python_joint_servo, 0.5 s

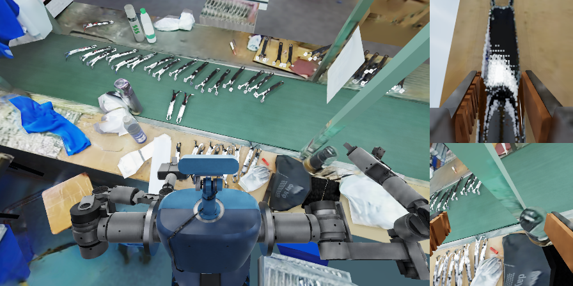R joints 112 -3 -114 102 119 57, 239 -491 412, 79 0 -62, -34 -84 -42, 68. L joints 18 70 -122 2 103 -90, 333 178 24, 70 1 -71, 1 -100 -1, 26. Camera -26 -15 1078, 40 0 -92, 0 -100 0
right.servo_j([1.960, -0.053, -1.986, 1.778, 2.085, 0.987])
right.gripper.move(0.068)
left.servo_j([0.320, 1.223, -2.127, 0.034, 1.792, -1.572])
left.gripper.move(0.026)

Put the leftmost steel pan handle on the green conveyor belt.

left.servo_j([-0.093, 1.198, -2.102, -0.384, 1.729, -1.639])
left.gripper.move(0.010)
